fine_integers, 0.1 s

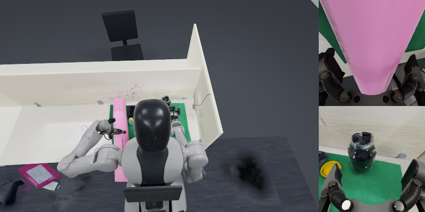R 466 -166 186, 98 9 -18, 12 -98 13, 120. L 274 297 85, 4 -32 -95, 11 -94 33, 121. Camera -178 -27 1397, 48 -2 -88, -5 -100 0
46631,-16586,18616,23848,2688,19910,11988,27437,29737,8472,28055,1656,263,12060

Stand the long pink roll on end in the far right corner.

43675,-18545,17753,24169,2672,19811,12052,27490,29373,7478,28034,1638,267,12060
